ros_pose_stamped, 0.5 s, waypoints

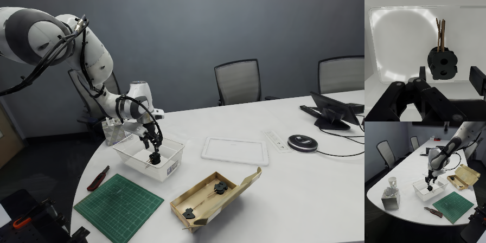R 660 66 91, 0 0 -100, 5 100 0, 63. Camera 125 -531 631, 72 52 -46, 55 -83 -9
pose: {position: {x: 0.6605, y: 0.0656, z: 0.0913}, orientation: {x: -0.026, y: -1.000, z: 0.000, w: 0.001}}
gripper: {position: 0.0630}

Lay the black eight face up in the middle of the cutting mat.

pose: {position: {x: 0.6588, y: 0.0681, z: 0.0555}, orientation: {x: -0.039, y: -0.999, z: 0.000, w: 0.002}}
gripper: {position: 0.0633}
